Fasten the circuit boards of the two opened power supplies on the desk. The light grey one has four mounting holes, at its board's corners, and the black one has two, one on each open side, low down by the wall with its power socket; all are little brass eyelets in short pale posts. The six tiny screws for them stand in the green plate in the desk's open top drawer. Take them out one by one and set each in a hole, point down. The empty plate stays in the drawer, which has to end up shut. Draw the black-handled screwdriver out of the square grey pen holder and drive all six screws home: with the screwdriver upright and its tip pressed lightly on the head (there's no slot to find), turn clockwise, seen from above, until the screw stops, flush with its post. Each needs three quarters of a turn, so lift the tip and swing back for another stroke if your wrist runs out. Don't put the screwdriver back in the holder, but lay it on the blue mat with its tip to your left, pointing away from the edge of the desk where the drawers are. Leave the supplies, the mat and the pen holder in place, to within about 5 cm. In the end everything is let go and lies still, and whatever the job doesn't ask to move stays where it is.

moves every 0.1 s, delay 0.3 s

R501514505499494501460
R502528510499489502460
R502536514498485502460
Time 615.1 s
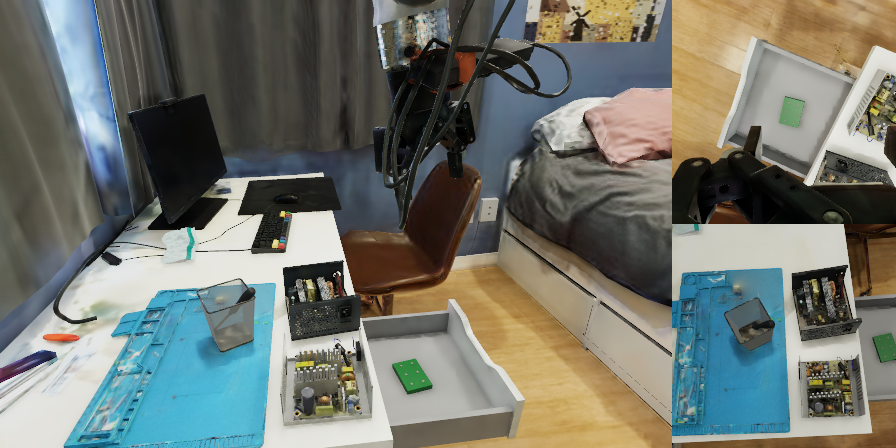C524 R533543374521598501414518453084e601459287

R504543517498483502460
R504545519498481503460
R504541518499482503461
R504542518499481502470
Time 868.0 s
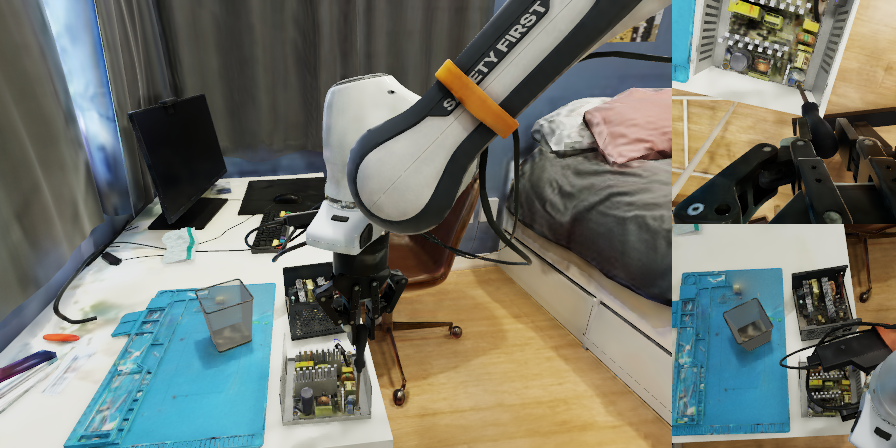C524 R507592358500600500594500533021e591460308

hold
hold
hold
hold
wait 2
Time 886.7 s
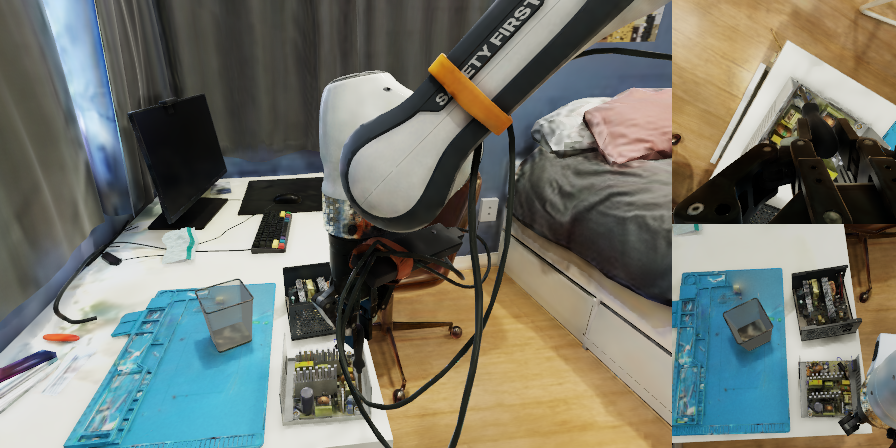C524 R505592356501600498419500441020e590460306

R495501503502503502490
R495501503502503502490
R496501502
R498502501
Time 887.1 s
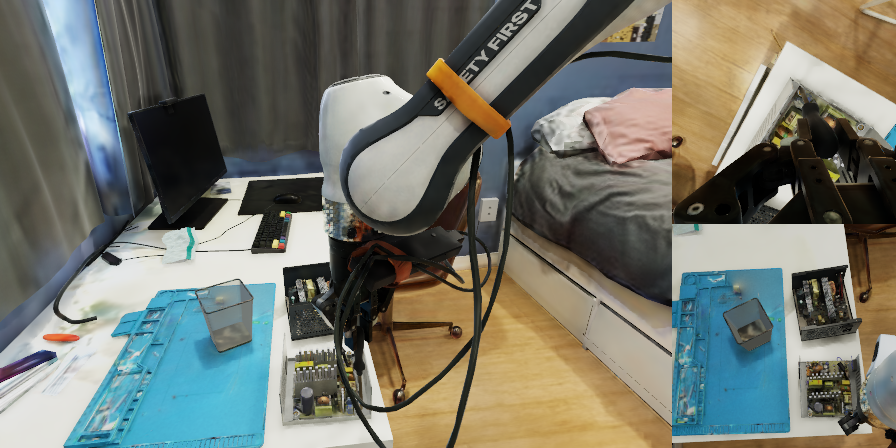C524 R505593356501600498418500443020e589460306

hold
hold
hold
hold
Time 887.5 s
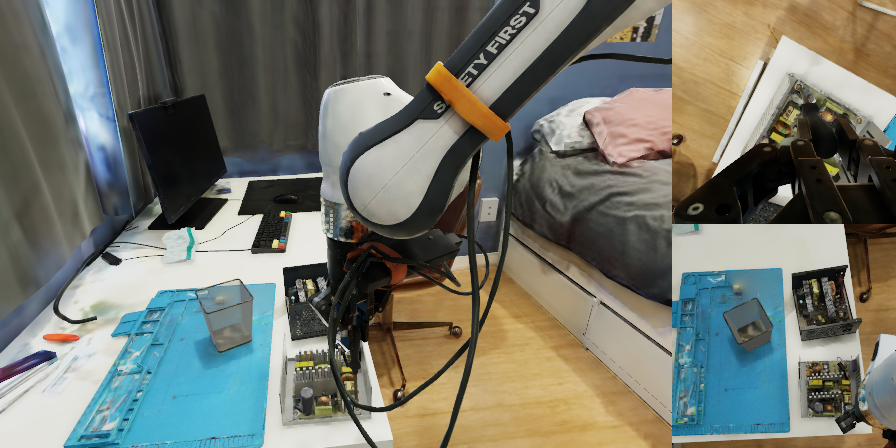C524 R504593356500600499417499445020e589460306

hold
hold
R501499500501502499490
hold
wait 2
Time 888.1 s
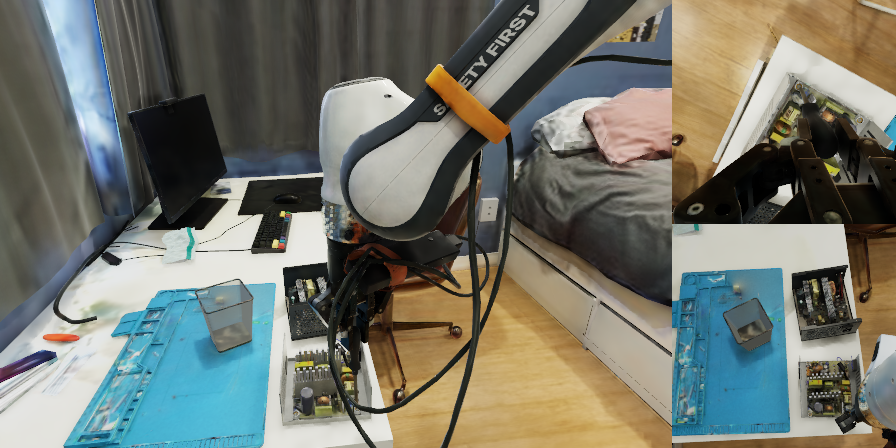C524 R504593356500600499417499445020e589460306

hold
hold
R501500500500501500490
R501500500500502500490
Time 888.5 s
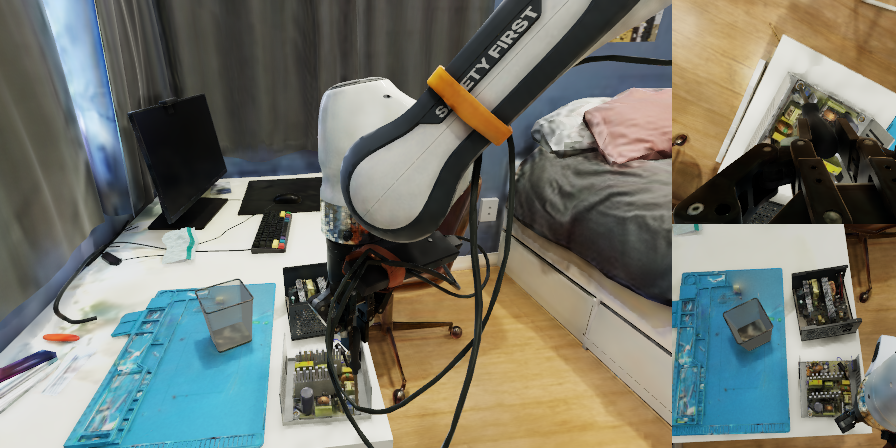C524 R504593356500600500416500446020e589460306

hold
hold
hold
hold
